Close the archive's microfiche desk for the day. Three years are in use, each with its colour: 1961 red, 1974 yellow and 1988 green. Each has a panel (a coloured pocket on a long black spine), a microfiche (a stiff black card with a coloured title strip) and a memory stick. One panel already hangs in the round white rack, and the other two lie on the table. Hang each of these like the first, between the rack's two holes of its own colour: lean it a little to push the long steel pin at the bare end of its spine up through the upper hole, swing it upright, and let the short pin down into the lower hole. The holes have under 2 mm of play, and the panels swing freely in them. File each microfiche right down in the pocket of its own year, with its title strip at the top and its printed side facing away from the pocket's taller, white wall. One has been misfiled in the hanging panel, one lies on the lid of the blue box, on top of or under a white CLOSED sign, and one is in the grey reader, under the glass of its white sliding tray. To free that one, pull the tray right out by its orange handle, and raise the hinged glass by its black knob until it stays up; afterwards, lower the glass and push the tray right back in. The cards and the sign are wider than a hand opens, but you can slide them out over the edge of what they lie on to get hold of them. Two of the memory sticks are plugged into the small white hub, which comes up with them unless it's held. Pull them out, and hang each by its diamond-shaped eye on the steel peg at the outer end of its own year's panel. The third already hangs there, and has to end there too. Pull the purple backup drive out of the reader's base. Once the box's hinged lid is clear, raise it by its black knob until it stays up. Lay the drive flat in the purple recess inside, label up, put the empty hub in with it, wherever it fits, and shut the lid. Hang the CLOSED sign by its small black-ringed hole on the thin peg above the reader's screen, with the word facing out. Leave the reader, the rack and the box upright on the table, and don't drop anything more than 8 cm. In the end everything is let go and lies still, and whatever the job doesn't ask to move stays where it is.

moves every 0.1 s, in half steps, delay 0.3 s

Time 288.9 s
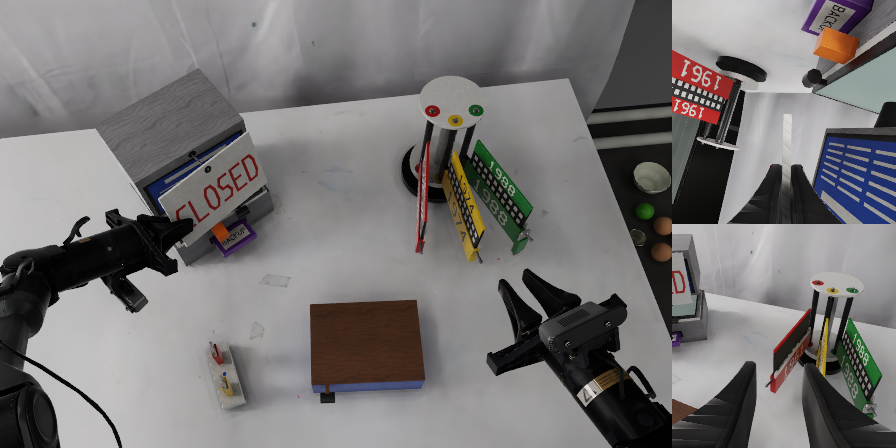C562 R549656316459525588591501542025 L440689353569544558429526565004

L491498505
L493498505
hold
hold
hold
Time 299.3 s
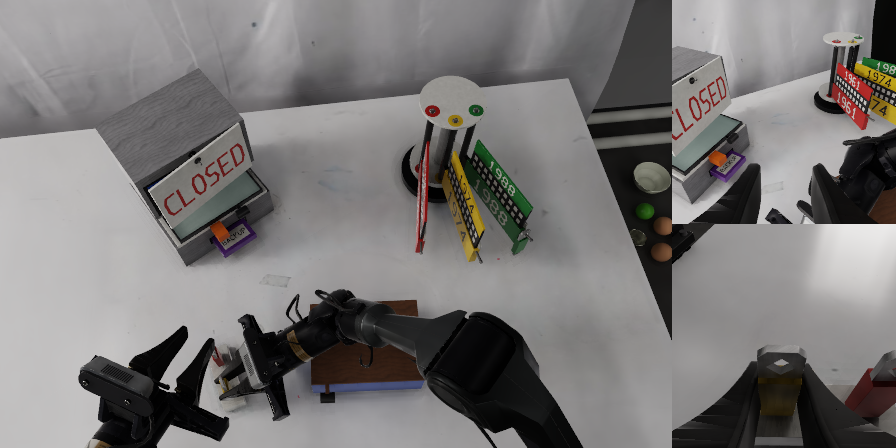C562 R452722298419546464460501592019 L457658299538529588592503460028

hold
hold
hold
R502474500
R502448500498502500490
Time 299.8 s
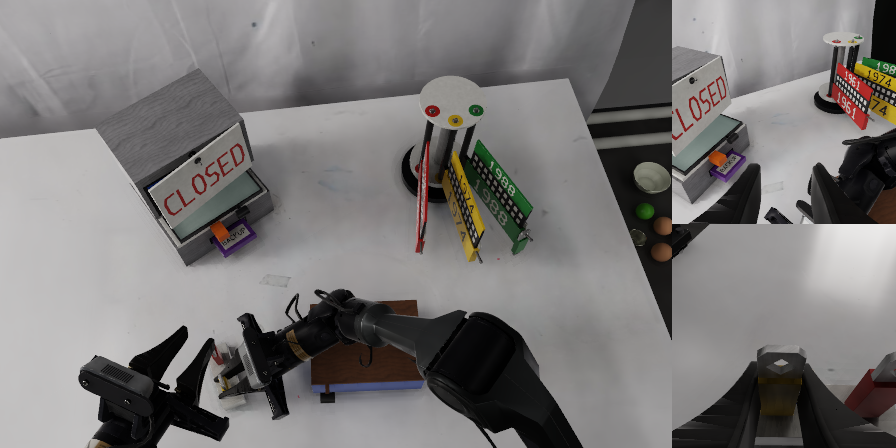C562 R452722299418546465460500592019 L457658299538529588592503460028

R502420516486514502490
R502402531475524507490
R504392549464536512490
R506386563456544517490
R510378570451548522490
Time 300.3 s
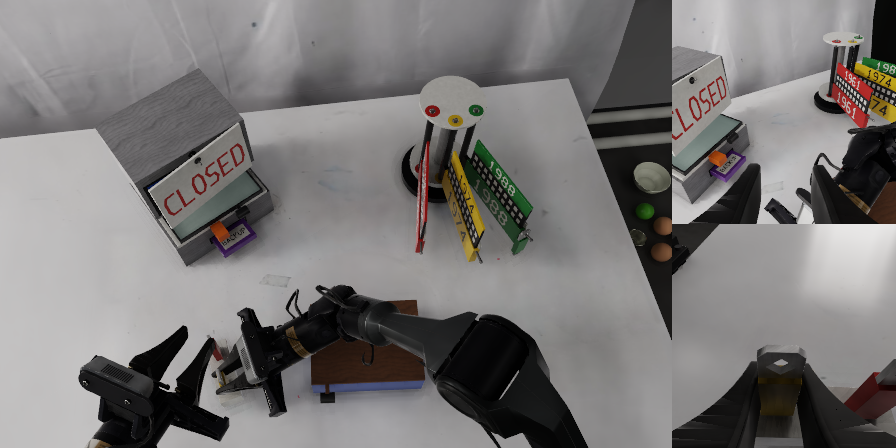C562 R452715300417545467465503594019 L457658299537529588592503460028

R512376570451548524490
R516374568450544526490
R518374567450542528490
R522374567450540532490 L497500508490494483533
R524376565450538534490 L496498514480486467533
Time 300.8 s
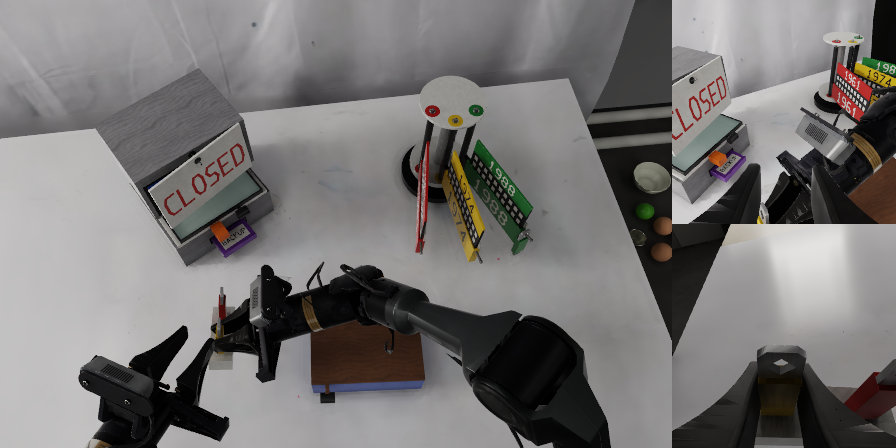C562 R453694312406529484493528596019 L457658299537529588592503460028

R531376564449536536490 L493496523465476441519
R535374563449534538490 L492496529453468424500
R539374563451532542490 L492496533448464413500
R543374562450528544490 L494496532447462409500
R544380556454524545490 L496494532449462407500
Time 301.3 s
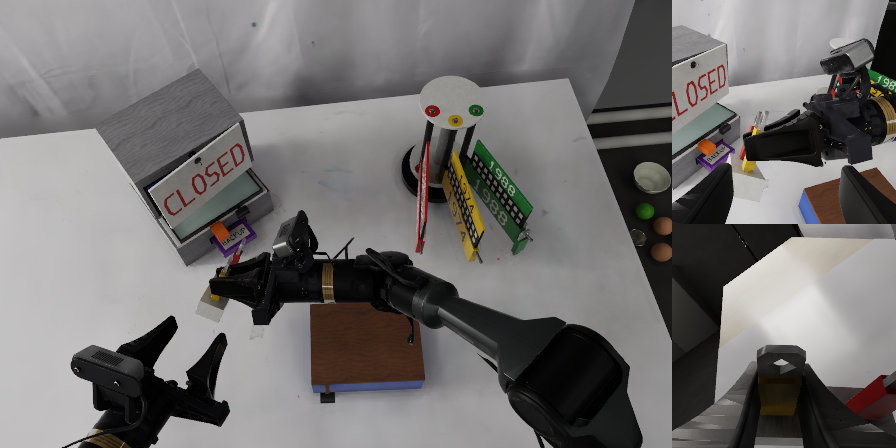C562 R457673325401509506510560579019 L457657302536532588593481469060

R544388550456520543490 L498494532449462407500
R538408537467516536490 L498492534449462407500
R531424528476510529490 L500492534451464405500
R518446514490506519490 L500490532451464405500
R511462507497502512490 L502488532453466404500
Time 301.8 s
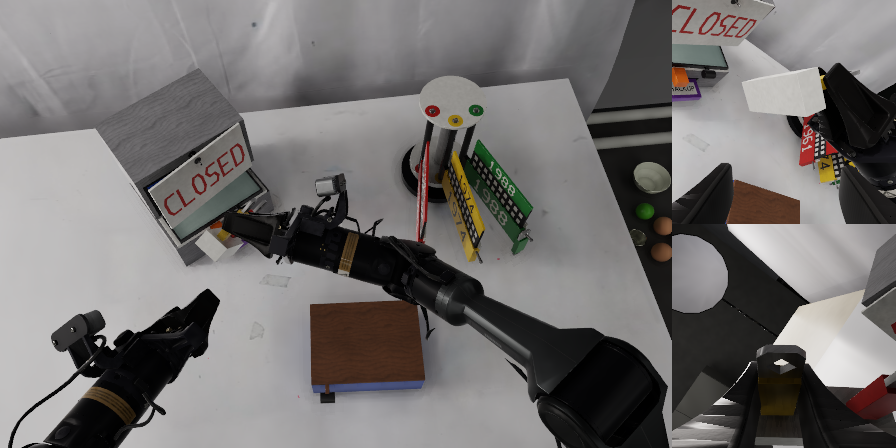C562 R464653337404489527505584553019 L456656309535541584565425509060

R508468503501500508490 L502486534453466404500
R506470499503498508490 L502486534453468406500
R506468499505498509490 L502484534453470404500
R506468499505498509490 L502482534453472404500
R504470497505498507490 L502482532455476406500
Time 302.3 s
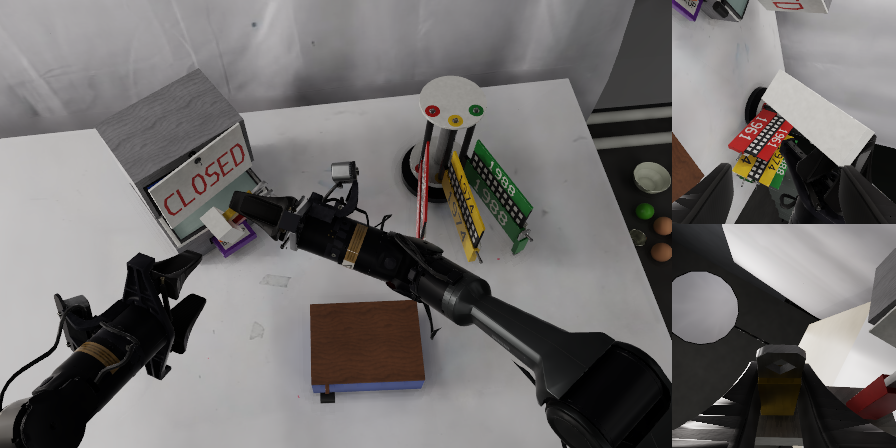C562 R467649339406485532501589545019 L455653317541544580501412548060

R502476496503498506490 L502478531457480410500
R500486496 L503482523466486429500
R500496498 L502484514476490447500
L503490506488496468500
L502492500494498483500
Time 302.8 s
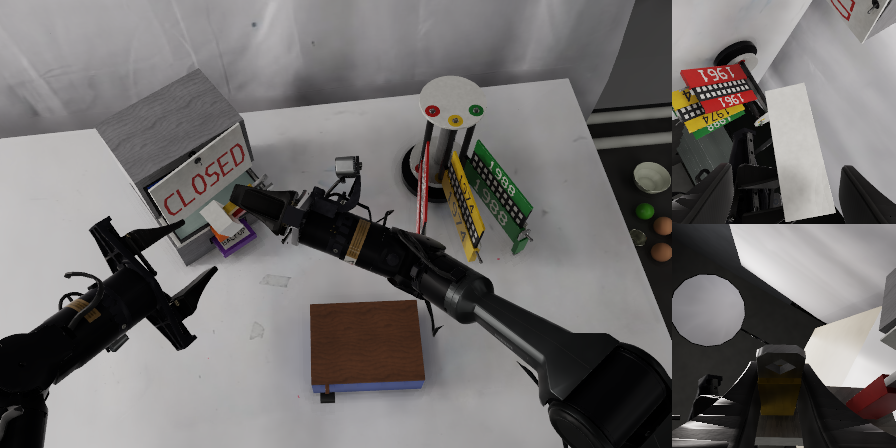C562 R467645340407482532499588547019 L454651325552540575444450566060

L502494498499500492500
L502494496
L502494496
L502494496
L502496498
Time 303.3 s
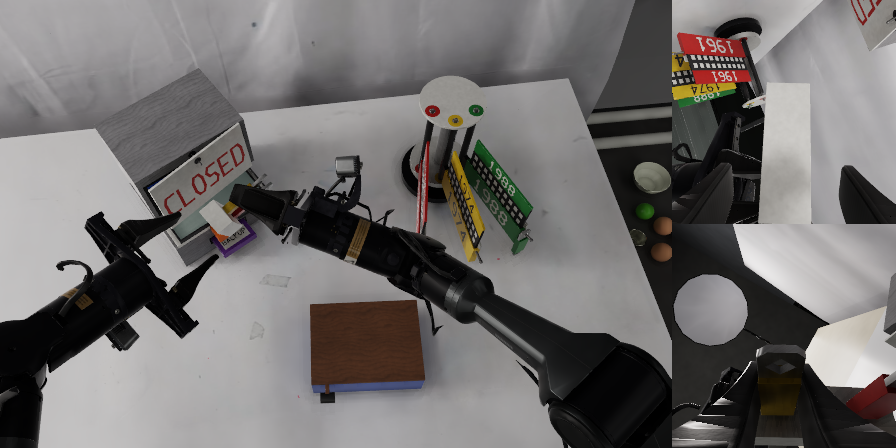C562 R468644339407481531498588547019 L454651327555538574434465567060

hold
hold
hold
hold
hold
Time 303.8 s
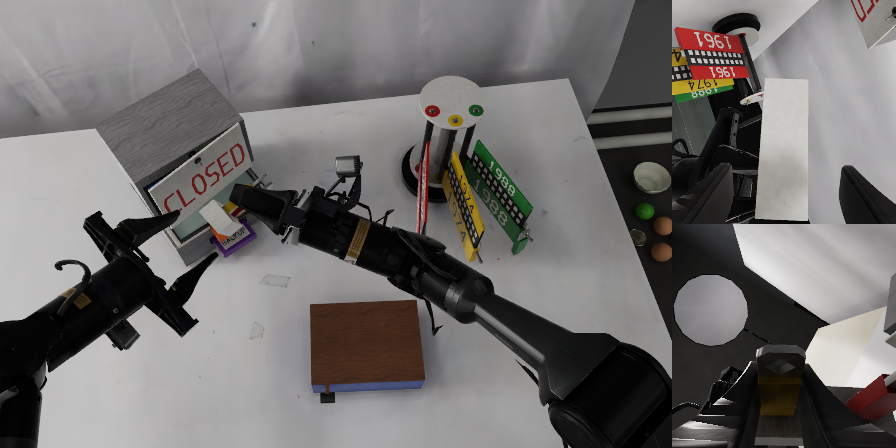C562 R468644339407481531498588547019 L454650327556536575433466566060

L507504505498498504500
L514508514495496507500
L519514523495494509500
L518516534499492510500
L517520540499492508500
L519520543501494506500
L516516538
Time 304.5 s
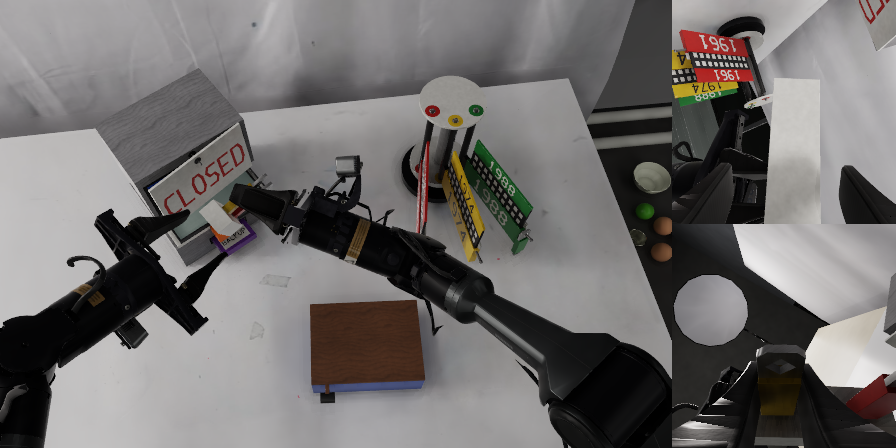C562 R468644339407481531498588547020 L458651328555539574434467567060

L512512532
L506504521
L503498512
L499496508
L499496508
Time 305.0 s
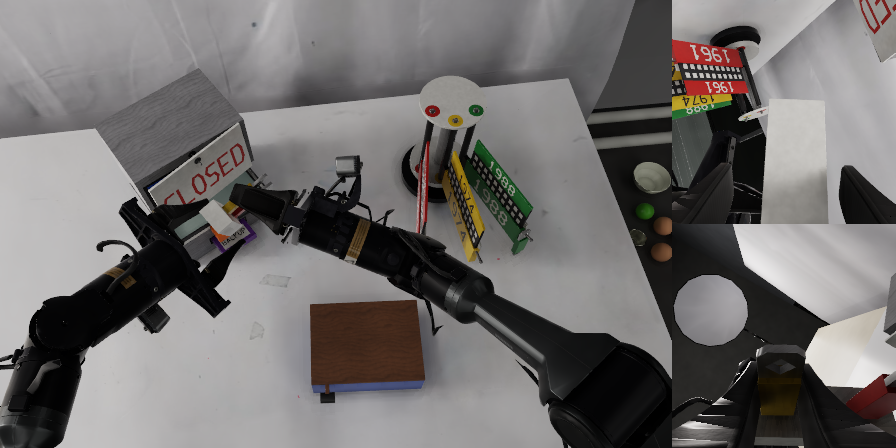C562 R468644339407481531498588547020 L461655335552542575433466566060

L499498506502500502460
L499496506502500502460
L499498506502500502460
L502500502502500500466
L502500500502500500466
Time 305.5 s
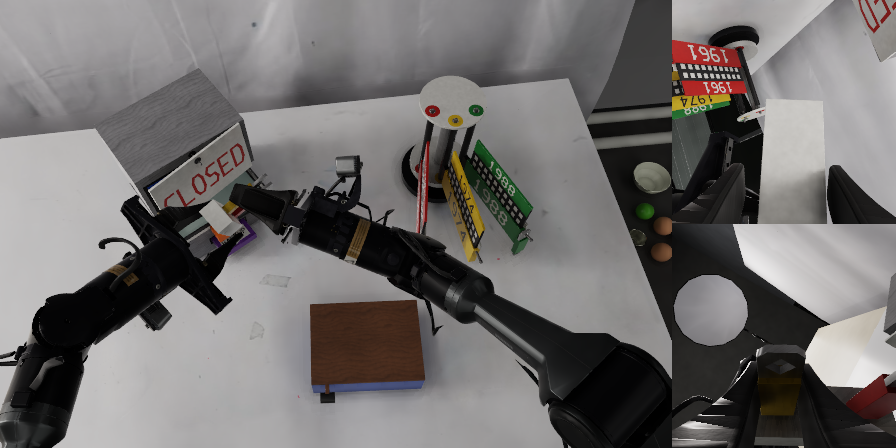C562 R468644339407481531498588547020 L461655335552541575433465565040

L500500500500500500466
hold
hold
hold
hold
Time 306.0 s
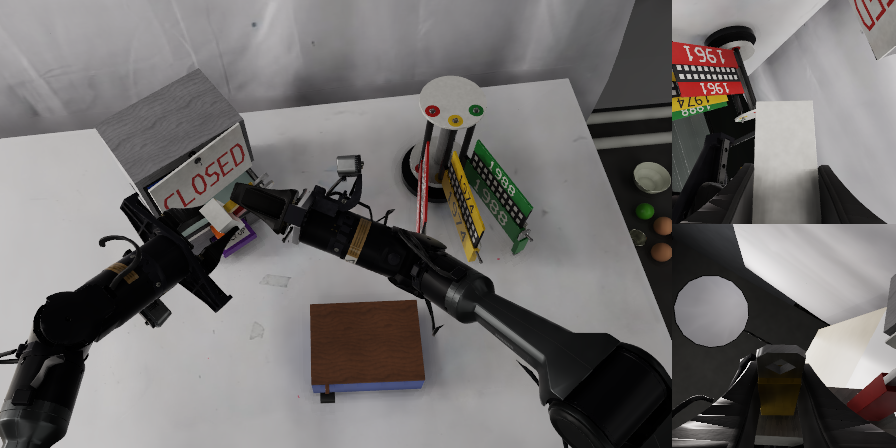C562 R468644340407481531497588547020 L461655336551541575433464565034

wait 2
R505500505 L493504493
R513496510 L484508486
R520494515 L478512479
R528490521 L473512477
R531484528 L476506483
R528482521 L487500488
R515484508 L497494492
R508488501 L499494494
R502490498 L499494494
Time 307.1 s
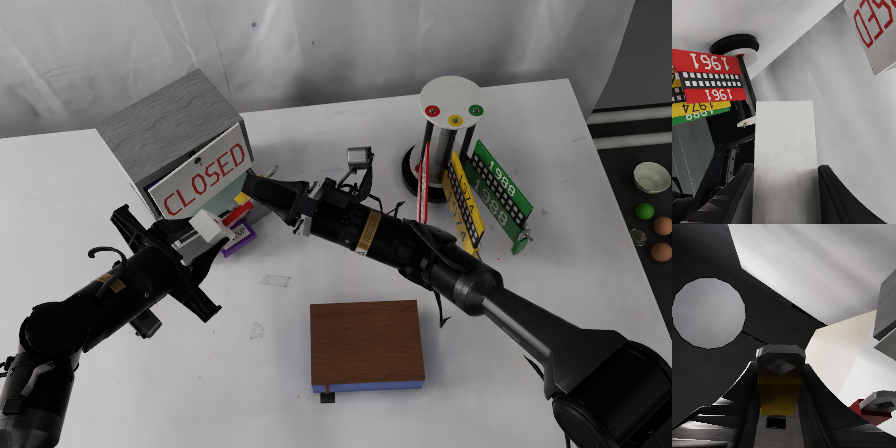C562 R471644343407482532498589546020 L458658333552542575432466566034

R502490498 L499494494
R502490498 L501494494
R502490498 L500496496
R502492500
R502494500
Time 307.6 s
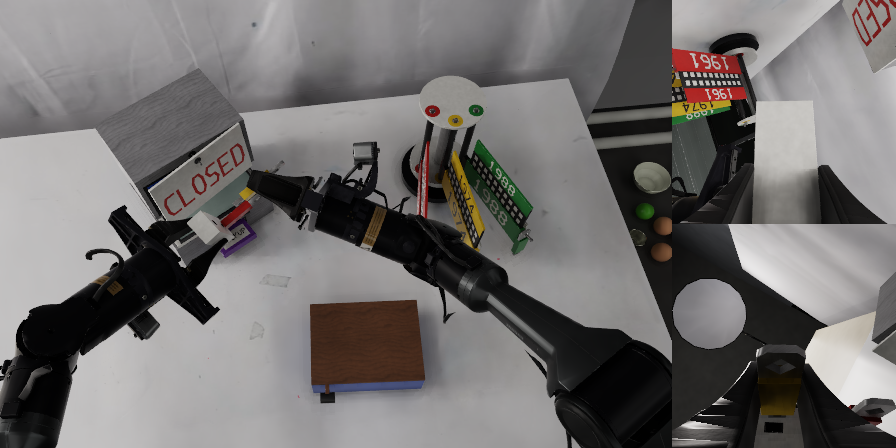C562 R472644344407482532498589546020 L457657333552541575433465565034

hold
hold
hold
hold
R523508509504510497490
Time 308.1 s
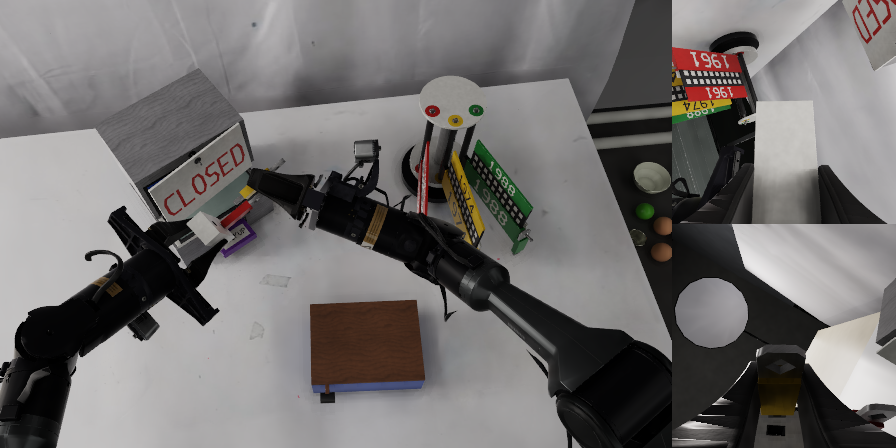C562 R473643343407481531498588547020 L458657332552541575433465565034

R544512519509520493490
R571534527514534486490
R586554535515542480490
R593580533514546469490
R593598529513546463490
R592608521511544457490
R591612517510542453490
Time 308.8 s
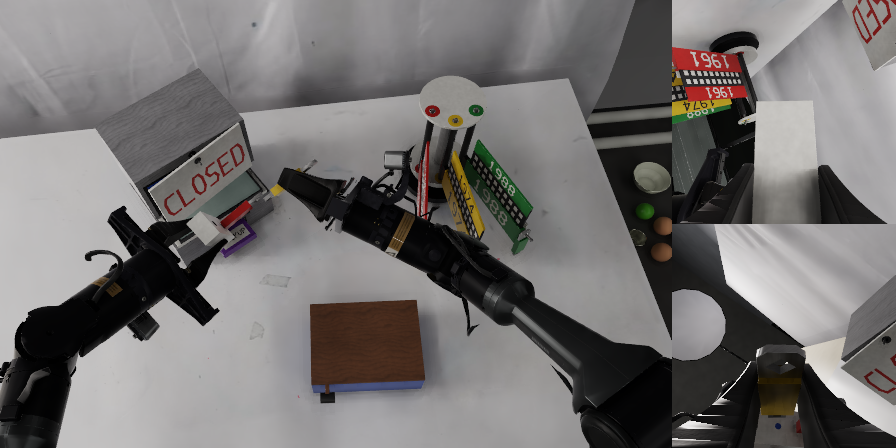C562 R484646346412484544511583554020 L458657332552541575433465565034

R593614511508538449490
R596614508506536448490
R599616500503532446490
R599614496501530446490
R602614492497528445490
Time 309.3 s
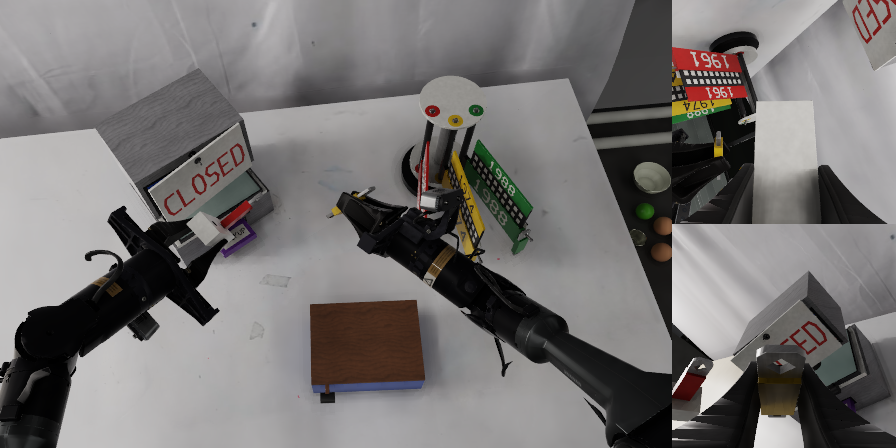C562 R502665349425503566549569553020 L458657332552541575433465565034

R604612488495526445490
R605612482493522445490
R606612475489520444490
R605610466486518446490
R604608460482516445490
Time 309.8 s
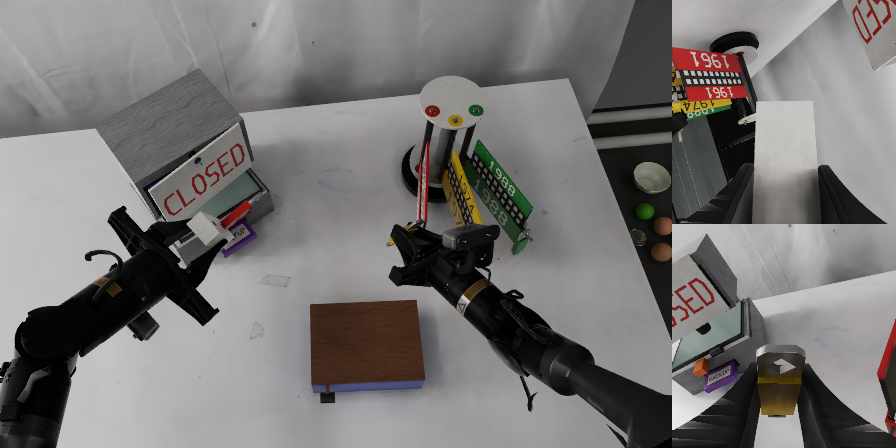C562 R522686347444525579579545542020 L458657332552541575433465565034

R605602462480516449490
R605596464478516451490
R591582479481516459490
R578570491482514466490
R545554511487510478490
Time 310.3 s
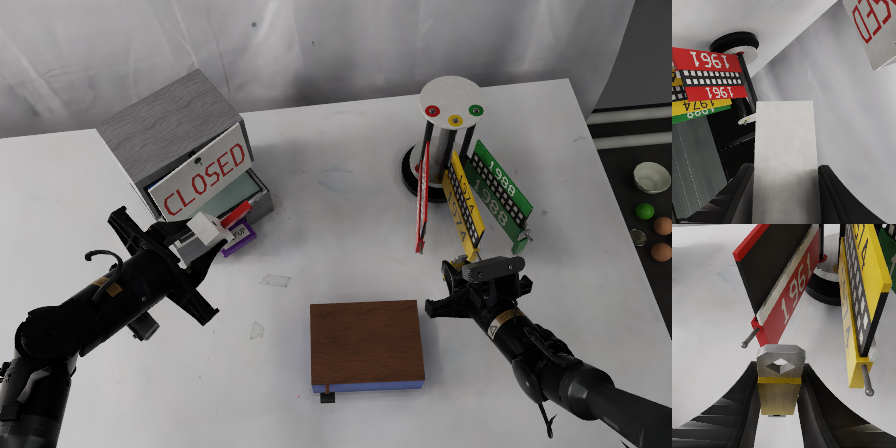C562 R543704342466547581594516530020 L458657332552541575433465565034

R519546524487506488490
R504532521491502495490
R501520510494500497490
R502516498
R501516494
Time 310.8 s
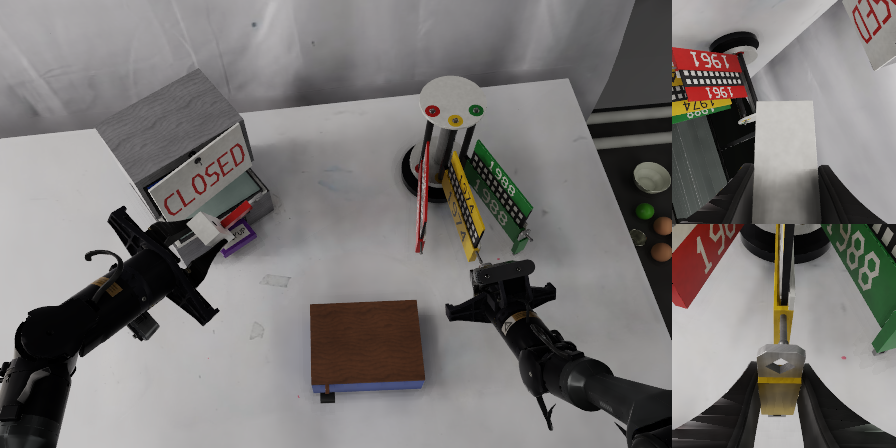C562 R553713344481557580598502522020 L458657332552541575433465565034

R501516494
R501516494
R501512494
R500508496
R500506496
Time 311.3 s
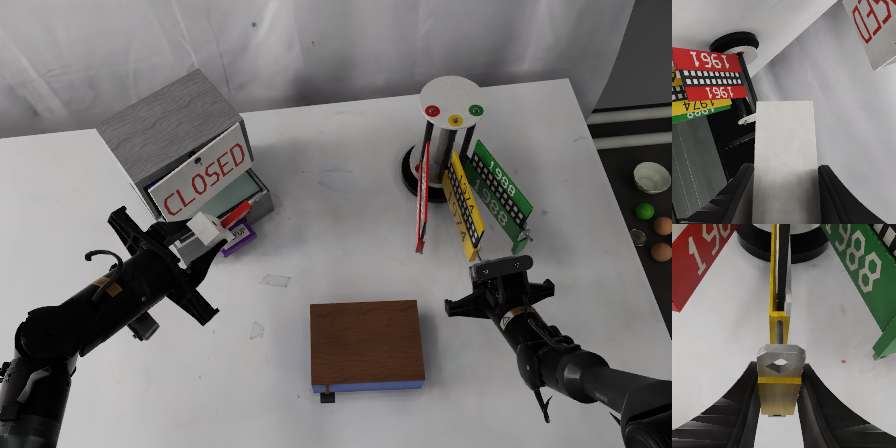C562 R554714345482558579598502521020 L458657332552541575433465565034

R500504496
R500504498
R500504496
hold
hold
hold
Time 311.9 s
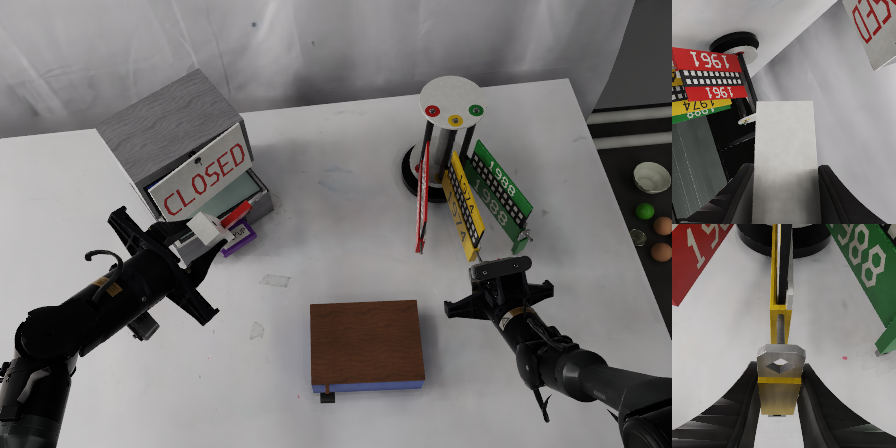C562 R554715344482559579598501522020 L458657332552541575433465565034

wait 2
R500498504
R499500508500500498490
R499500508
R499498508
R496498514
R496498520
R495498522
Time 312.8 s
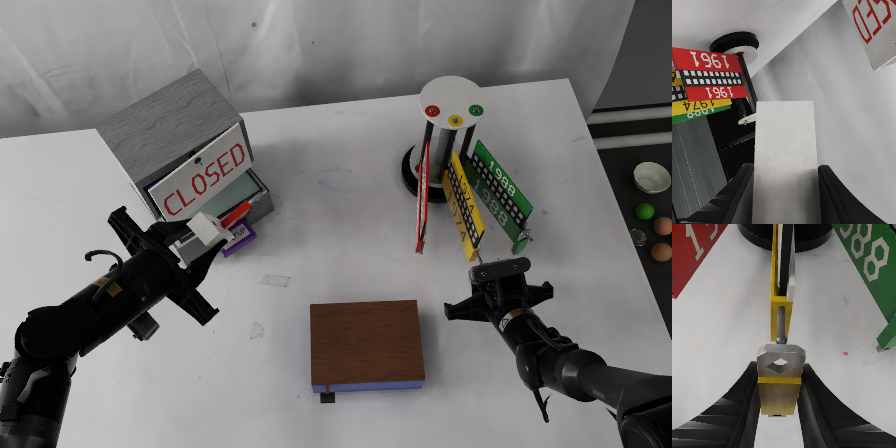C562 R554716344482560578598500522020 L458657332552541575433465565034

R495498524
R497500524
R497502526
R498502520
R498498514
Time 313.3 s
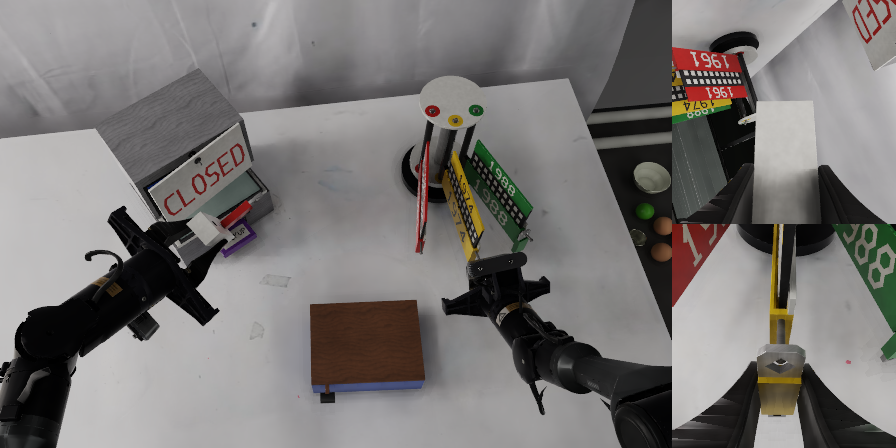C562 R553717347482560578598500522020 L458657332552541575433465565034

R499496508
R501496506
R501496506
R501496506
R499496506
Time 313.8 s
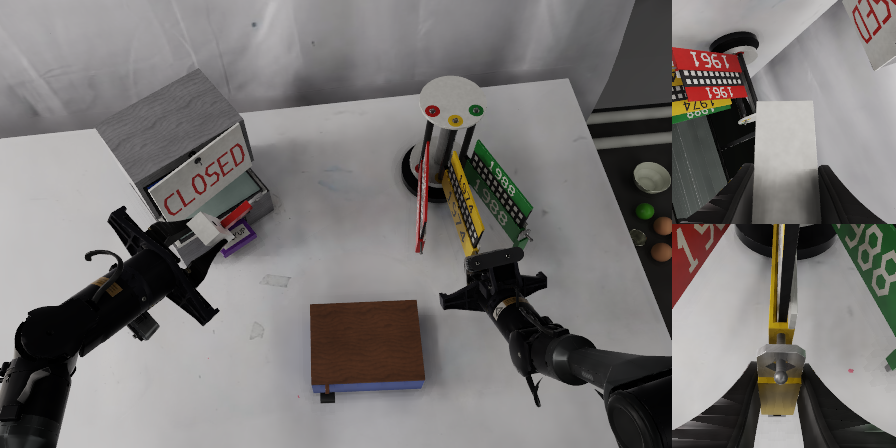C562 R553718349482560578598500522020 L458657332552541575433465565034

R499496506
R500498504
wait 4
R500500500500500500515 L528490487502508496490
R500500500500500500515 L556478473507516493490
R500500500500500500512 L588466452510524485490
L610458439510532481490
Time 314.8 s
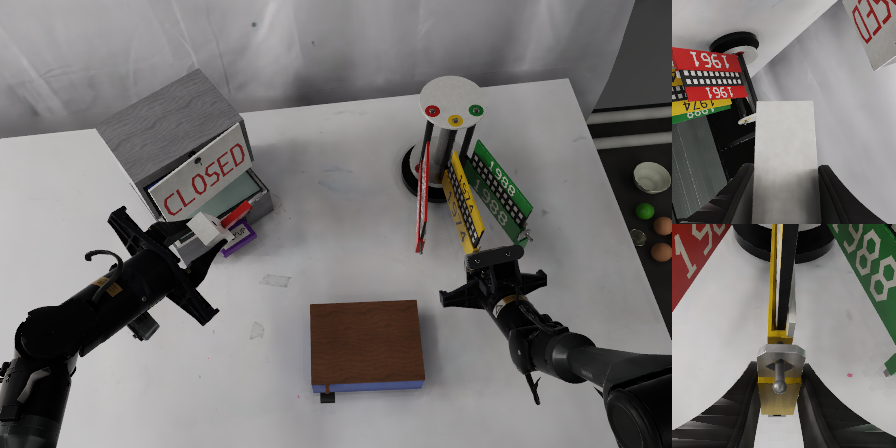C562 R553717350482559578598500522020 L458657332552541575433465565034

R504486480 L593462445508528483490
R509470461 L572470456506522487490
R500452448503500506500 L541484475503512492490
R491448444504500515500 L522494487502506496490
R459436459512498532500 L509498495
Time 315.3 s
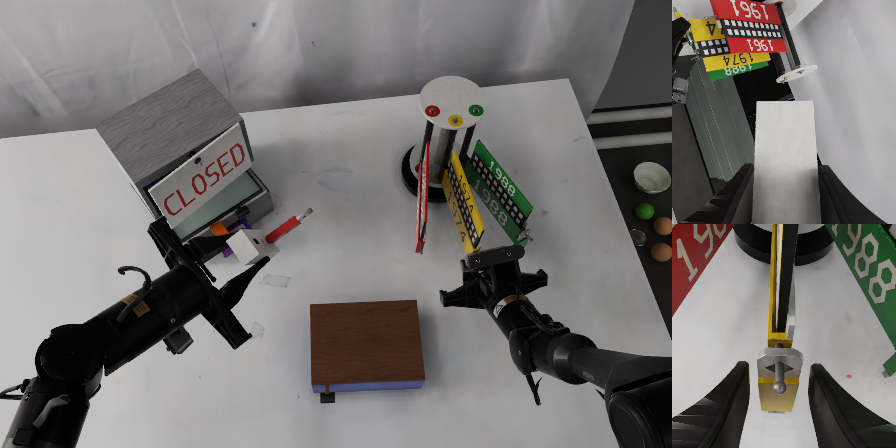C562 R553716349482559579598500522033 L474650323567531568441467573034

R433426470517496544500
R408416477518490555500
R395408481519486559500
R392404477517482562515
R392398475516480564515
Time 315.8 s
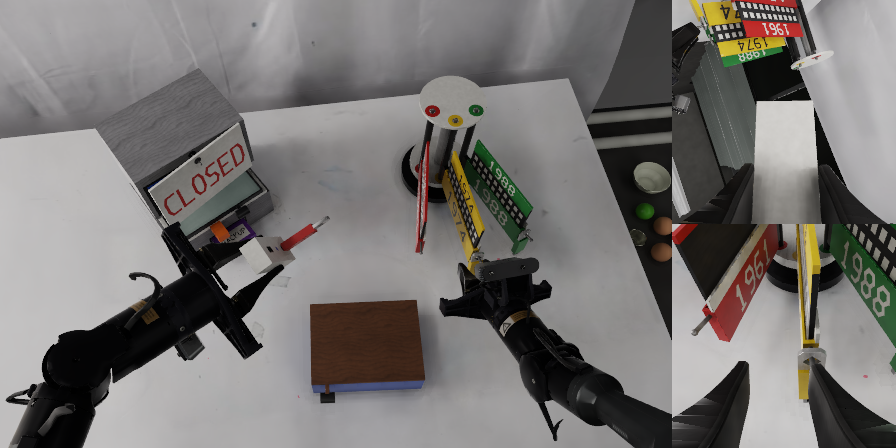C562 R547702342473548583596515523033 L477649321570529565443468576034

R395394471512476566507
R397392467508474565500
R400392460504472565500
R403392454500470564500
R410394449496468564500
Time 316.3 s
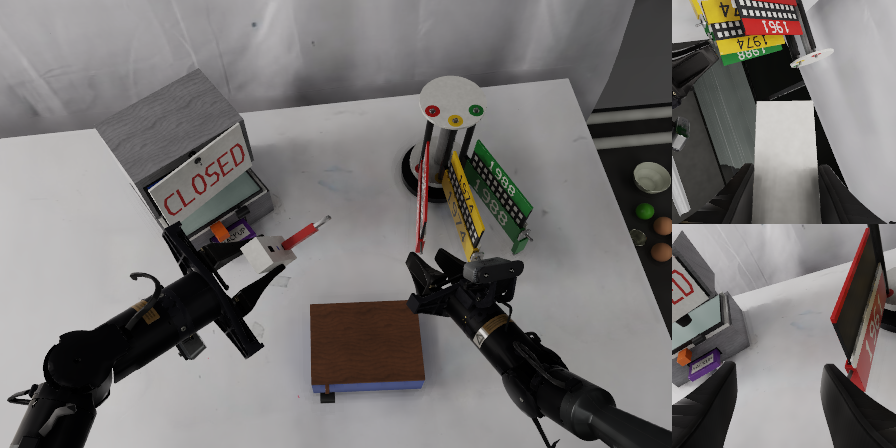C562 R526685338448523582578551536047 L478649321570529565443467575034

R412394445494464564500
R418398442493462560500
R425402440491462557500
R442426451491470543500
R456448460490476531500
